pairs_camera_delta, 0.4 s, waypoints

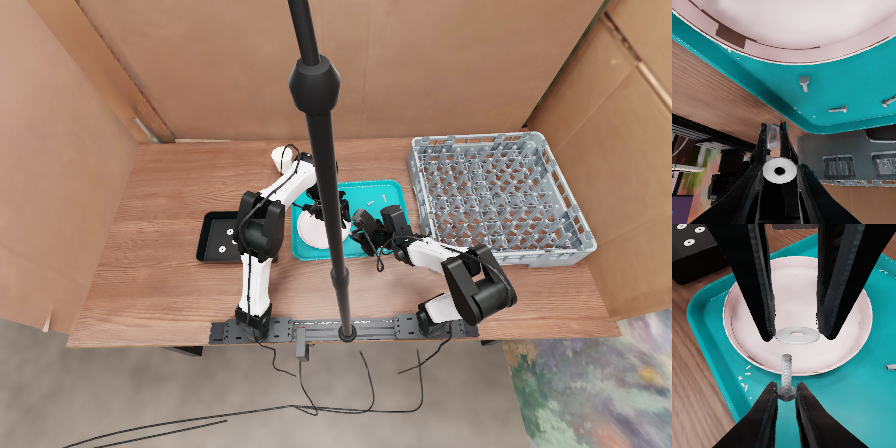R 57 36 1014, -69 -6 72, 52 -74 44, 10. L 29 -4 991, 55 64 53, 47 -76 44, 20. Camera 989, -2 -49 -87

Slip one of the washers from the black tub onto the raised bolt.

R: position x=+6 y=+7 z=-2 rotation rx=-10.6 ry=+0.0 rz=+8.8 grip=-10 | L: position x=+3 y=-2 z=+2 rotation rx=+0.4 ry=-0.1 rz=+0.6 grip=-11
